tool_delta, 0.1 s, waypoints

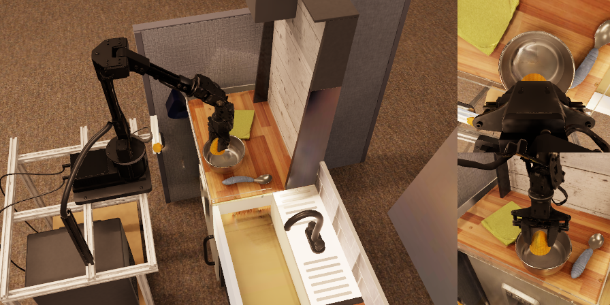R -29 953 820, -5 100 -1, 53 2 -85, 29. Camera 1038, 0 77 64, 100 0 0

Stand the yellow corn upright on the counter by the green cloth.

R520446481499502506489
